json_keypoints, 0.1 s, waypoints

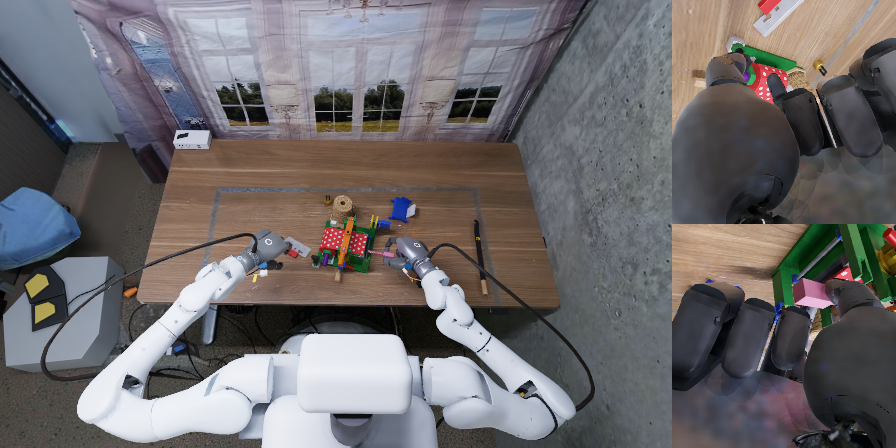R 435 -135 148, 14 43 -89, -95 31 0, 11, tips -60 -150 230, -58 -168 230, -26 -135 139, -12 -143 129, 5 -151 122. L 400 192 189, 20 4 -98, 92 -34 18, 27, tips -68 150 218, -68 185 218, -32 147 125, -13 153 117, 9 153 118. Camera -107 31 1335, 48 0 -88, 1 -100 1
{"right": {"points": [418.7, -186.6, 254.9, 449.7, -139.8, 147.7, 420.4, -130.3, 147.8], "thumb": [-59.7, -150.4, 229.6], "index": [-58.2, -168.2, 229.8], "middle": [-26.0, -134.9, 138.8], "ring": [-11.7, -143.5, 128.8], "little": [5.4, -150.9, 122.4]}, "left": {"points": [376.2, 187.7, 306.5, 421.7, 184.0, 193.1, 378.6, 200.0, 184.9], "thumb": [-68.5, 150.0, 218.0], "index": [-67.6, 184.8, 217.8], "middle": [-31.6, 146.8, 124.9], "ring": [-13.0, 153.3, 116.9], "little": [8.7, 152.7, 118.4]}}

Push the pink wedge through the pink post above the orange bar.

{"right": {"points": [426.5, -137.5, 246.8, 447.2, -85.8, 140.0, 427.6, -81.7, 140.1], "thumb": [-59.9, -150.1, 229.8], "index": [-58.1, -167.9, 229.7], "ring": [-11.8, -143.6, 128.7]}, "left": {"points": [346.1, 149.0, 304.1, 405.9, 144.6, 197.4, 367.6, 171.7, 185.7], "thumb": [-68.4, 150.3, 218.0], "index": [-67.0, 183.3, 217.5], "middle": [-31.6, 146.9, 124.8]}}
